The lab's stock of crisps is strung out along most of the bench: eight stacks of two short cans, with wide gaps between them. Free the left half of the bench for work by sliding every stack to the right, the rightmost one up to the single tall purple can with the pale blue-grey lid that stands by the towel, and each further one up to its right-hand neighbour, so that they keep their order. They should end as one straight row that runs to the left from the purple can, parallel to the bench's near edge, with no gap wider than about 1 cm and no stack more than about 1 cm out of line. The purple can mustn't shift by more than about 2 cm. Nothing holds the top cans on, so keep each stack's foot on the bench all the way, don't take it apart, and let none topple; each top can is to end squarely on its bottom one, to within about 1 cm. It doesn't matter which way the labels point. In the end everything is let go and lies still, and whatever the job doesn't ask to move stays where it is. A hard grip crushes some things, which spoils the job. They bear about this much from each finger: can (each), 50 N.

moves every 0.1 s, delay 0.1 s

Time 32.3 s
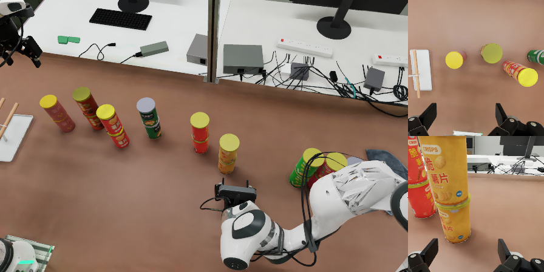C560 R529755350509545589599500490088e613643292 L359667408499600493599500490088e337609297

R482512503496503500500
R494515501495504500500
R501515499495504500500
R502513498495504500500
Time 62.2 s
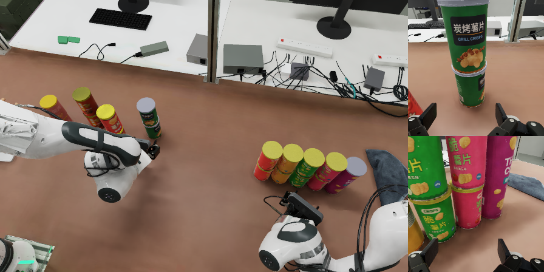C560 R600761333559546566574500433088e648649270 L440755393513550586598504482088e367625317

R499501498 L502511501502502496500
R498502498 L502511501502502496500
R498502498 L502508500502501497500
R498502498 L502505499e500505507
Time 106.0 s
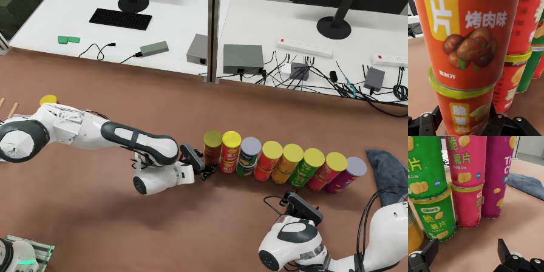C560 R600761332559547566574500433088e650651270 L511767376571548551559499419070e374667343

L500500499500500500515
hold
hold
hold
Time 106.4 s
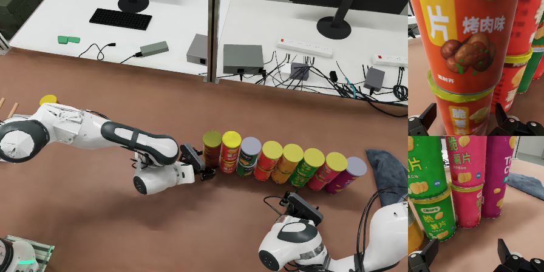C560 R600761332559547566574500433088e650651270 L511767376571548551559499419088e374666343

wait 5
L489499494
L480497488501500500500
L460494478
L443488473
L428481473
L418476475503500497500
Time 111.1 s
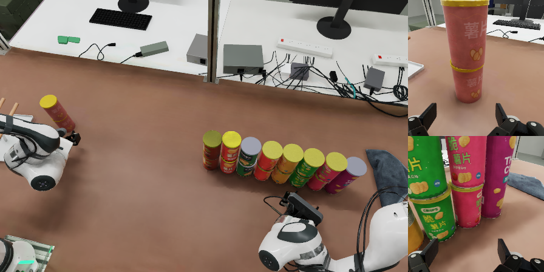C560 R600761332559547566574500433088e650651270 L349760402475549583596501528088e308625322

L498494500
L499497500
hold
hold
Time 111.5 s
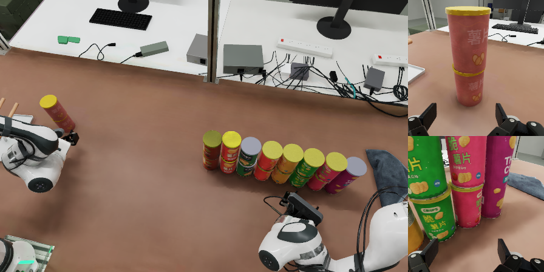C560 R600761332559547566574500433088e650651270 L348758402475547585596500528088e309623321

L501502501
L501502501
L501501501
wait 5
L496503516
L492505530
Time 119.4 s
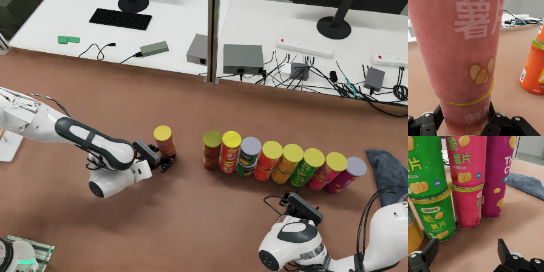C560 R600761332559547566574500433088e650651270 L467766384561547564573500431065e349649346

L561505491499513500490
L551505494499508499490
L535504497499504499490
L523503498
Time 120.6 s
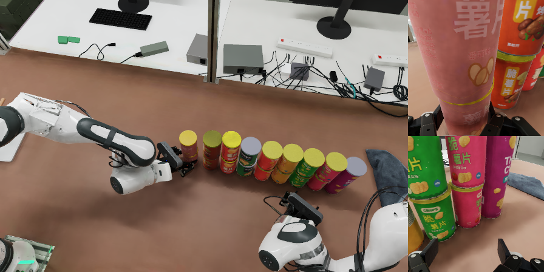C560 R600761332559547566574500433088e650651270 L489767380569547556563500422065e359659348

L505502500
L503503500
L501502500
hold
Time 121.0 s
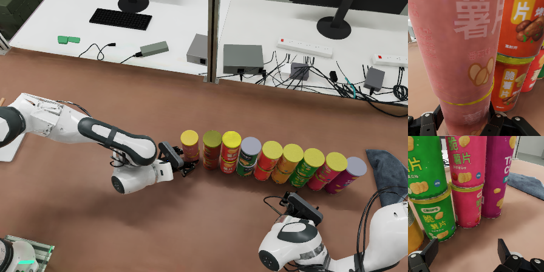C560 R600761332559547566574500433088e650651270 L490767380569547555562500422065e359660348

L503498499
L506496499
L505497499
L503498500
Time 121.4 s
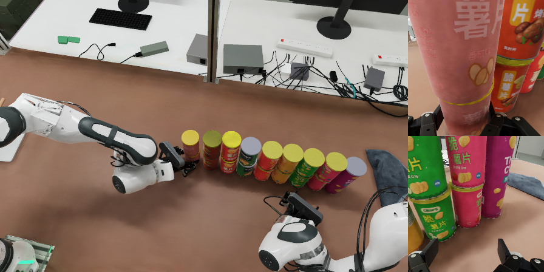C560 R600761332559547566574500433088e650651270 L491767380569547555563500422065e359661348

hold
hold
L502503499
L504506499
L504505499
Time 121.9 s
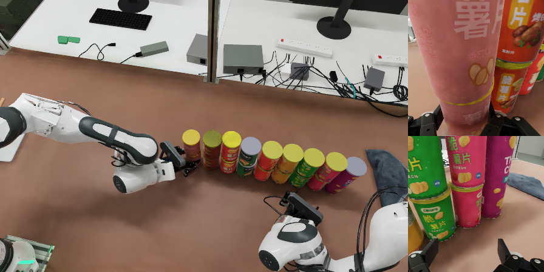C560 R600761332559547566574500433088e650651270 L492766380569547555563499422065e360661348

L503504499
L502503500
L500502501
hold
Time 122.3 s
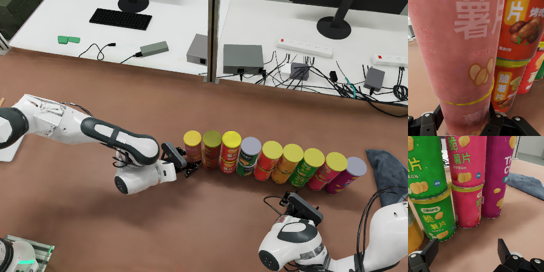C560 R600761332559547566574500433088e650651270 L493767379569547555562499422065e360662348

hold
hold
L500501501501500500524
L500501501501500500524
L500501501501500500524
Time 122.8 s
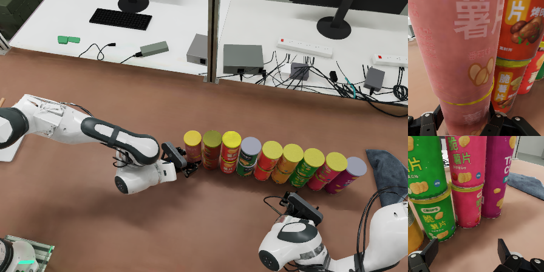C560 R600761332559547566574500433088e650651270 L493768379569547555563499422068e361662348

L500500501500500500517
L499501500
hold
hold
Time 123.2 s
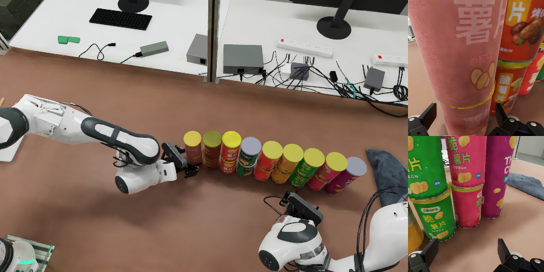C560 R600761332559547566574500433088e650651270 L493767380569547555563499422088e361662348

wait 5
L491497492
L482495485
L464487471
L448477462
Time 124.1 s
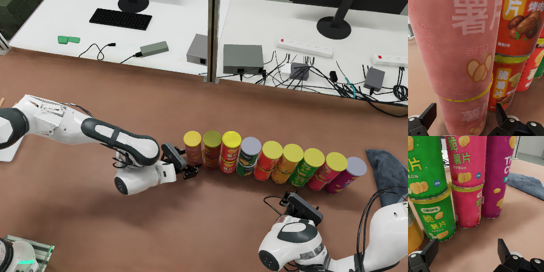C560 R600761332559547566574500433088e650651270 L492769377569548554562499422088e360661348

L441468461
L440463463
L448466471503499498500
L457470478503499498500
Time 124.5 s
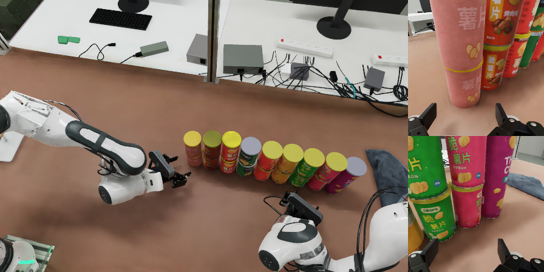C560 R600761332559547566574500433088e650651270 L481764367569549553562498422088e352653347

L470477486503499498500
L481482492502499498500
L487486497502499498500
L491488499501499498500
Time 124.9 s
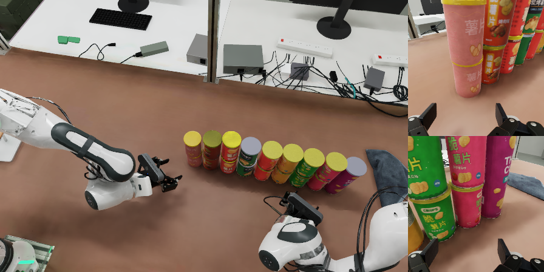C560 R600761332559547566574500433088e650651270 L474760362569549554562500421088e348646344

L491489500501498498500
L492489500501498497500
L492490499
L494492499
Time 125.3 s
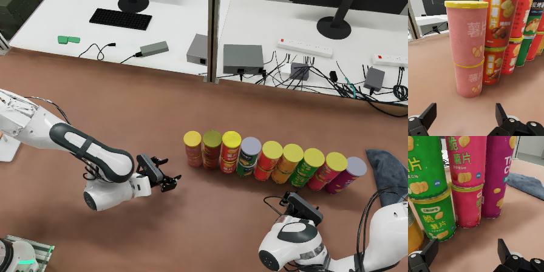C560 R600761332559547566574500433088e650651270 L473759363568548555563499422088e348645344

L497494499
L500496500
L502499500
L502501500
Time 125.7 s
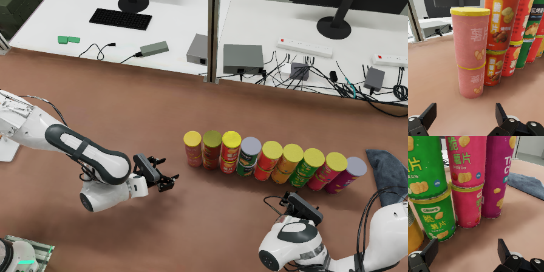C560 R600761332559547566574500433088e650651270 L471757362569547556563499423088e347642342

L502502500
L502502500
L502502500
L502502500
L502502500
L502502500
L502502500
L502502500
L502502500
L502502500
L502502500
L502502500
L502502501
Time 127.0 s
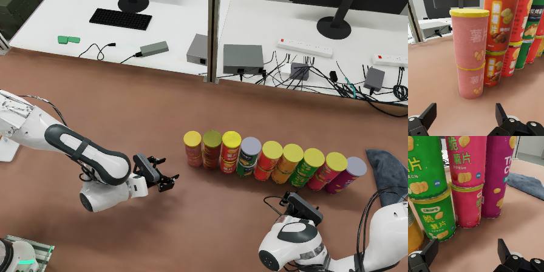C560 R600761332559547566574500433088e650651270 L471757362569547555563499422088e347642342

L502501501
L502501501
hold
hold
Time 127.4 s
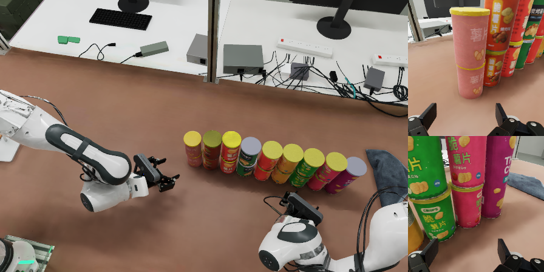C560 R600761332559547566574500433088e650651270 L472758362569547555563498423088e347643343

done
